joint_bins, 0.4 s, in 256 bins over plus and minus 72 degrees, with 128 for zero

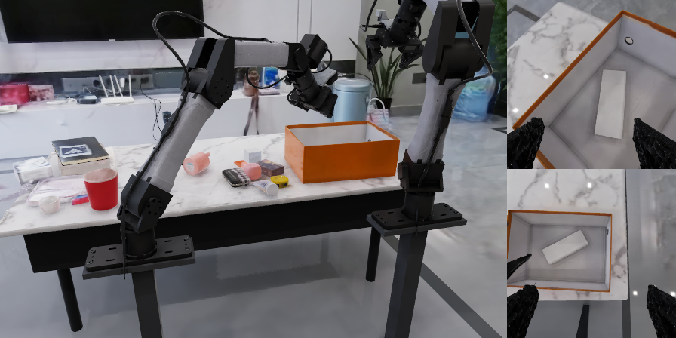R joints -14 76 100 -83 -7 -12, 277 -355 313, 51 1 -86, -1 -100 -1, 94. L joints -58 131 126 -39 -8 2, 348 -197 182, 49 -52 -70, -80 -58 -12, 79. Camera -694 234 456, 90 -20 -38, -22 -97 -1

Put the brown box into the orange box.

128 128 128 128 128 128 255 136 95 77 142 113 123 214
